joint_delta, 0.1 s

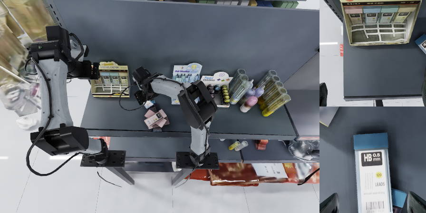R joints 42 107 75 -38 4 7, 319 41 68, 30 18 -94, 56 -83 2, 71. L joints 13 77 97 -84 6 11, 275 275 300, 45 -1 -89, 1 -100 2, 98. Camera -181 -26 844, 50 -1 -87, 2 -100 3

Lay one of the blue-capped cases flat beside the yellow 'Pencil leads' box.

R496486487510490477501
